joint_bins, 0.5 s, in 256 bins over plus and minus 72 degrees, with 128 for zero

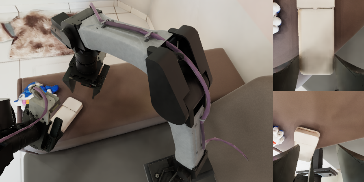R joints 33 123 100 -65 -4 63, 316 25 72, -1 8 -100, -50 -86 -6, 67. L joints -7 68 21 -10 26 27, 225 141 28, 44 -50 -75, -69 -72 8, 59. Camera 55 1 586, 38 -26 -89, -29 -95 16

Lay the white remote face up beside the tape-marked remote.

122 110 114 141 100 45 196 146 135 138 117 160 64 52
